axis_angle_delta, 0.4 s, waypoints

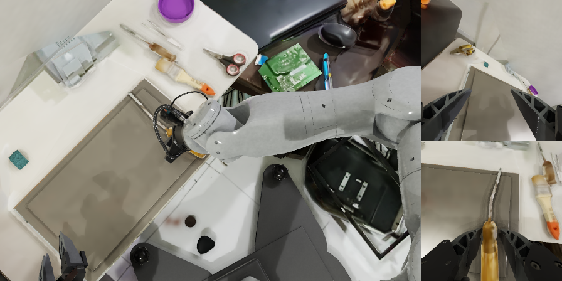R 438 -8 155, 40 22 -89, 48 -88 0, 36. L 308 311 233, 93 -1 -37, 23 -76 61, 74. Camera 163 42 1068, 24 -12 -96, -44 -90 0

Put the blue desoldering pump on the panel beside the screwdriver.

right position: 0.0 -0.9 3.7; rotation: -0.96 -0.27 0.08 0.1; gripper: 3.7
left position: 0.1 0.1 -0.1; gripper: 7.3
